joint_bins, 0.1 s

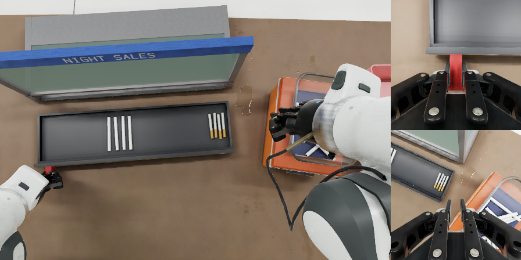R joints 24 -5 -4 -115 8 129 -11, 569 -170 273, 27 22 -94, 49 -87 -7, 19. L joints 0 -14 -6 -163 2 169 -10, 449 401 44, 34 3 -94, 8 -100 0, 18. Camera 446 18 877, 15 -2 -99, 0 -100 2

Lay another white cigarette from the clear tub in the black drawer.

126 126 124 127 132 126 118 56 128 128 128 128 128 128 128 0
